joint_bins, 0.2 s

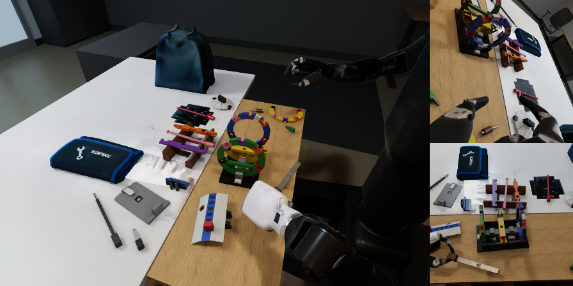R joints 5 -62 20 -32 -1 5 -29, 361 -260 180, 58 67 -45, 71 -16 68, 39, tips 9 88 177, 9 146 190, -6 89 119, -24 94 123, -44 99 121. L joints -5 30 11 -27 14 7 -59, 321 184 84, -13 -72 -69, 95 -29 13, 17, tips -13 104 175, -12 146 178, 3 103 116, 23 104 115, 41 111 118. Camera 312 608 570, 28 -72 -63, -93 -36 0

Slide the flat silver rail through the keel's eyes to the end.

128 128 128 128 128 128 128 138 128 128 128 128 128 128 128 128 128 128 128 128 128 128 128 116 149 115 154 99 96 138 0 128 128 128 128 128 128 128 128 128 128 128 128 128 128 128
